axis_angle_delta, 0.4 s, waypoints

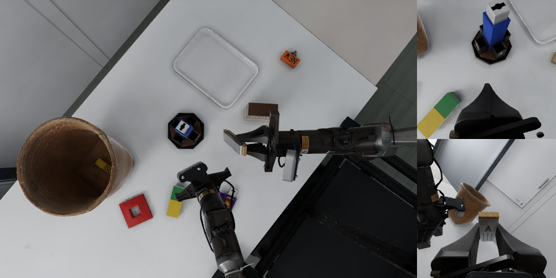R 297 -34 294, 76 65 -2, 53 -60 60, 26. L 336 93 118, 50 -22 -84, -41 -91 -1, 0. Camera 335 44 938, 5 -6 -100, -77 -64 0

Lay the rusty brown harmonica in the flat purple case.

right position: 3.7 1.2 -5.1; rotation: 0.50 0.66 -0.56 22.1; gripper: 0.0
left position: -4.9 6.5 5.5; rotation: -0.13 -0.47 -0.87 3.7
